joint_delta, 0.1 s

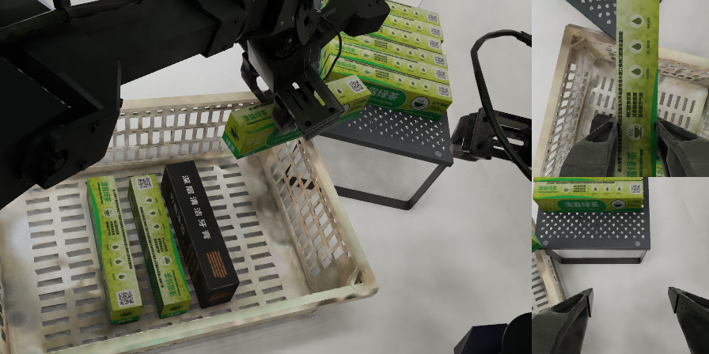R joints 38 -45 53 -34 63 65, 221 -246 267, 59 -16 -79, -26 -97 0, 69. L joints -45 3 15 -7 52 26, 295 -21 232, 17 -31 -94, -92 -39 -4, 26. Camera -118 201 713, 54 -31 -78, -18 -95 26

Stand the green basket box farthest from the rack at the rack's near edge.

L505568401449539611474
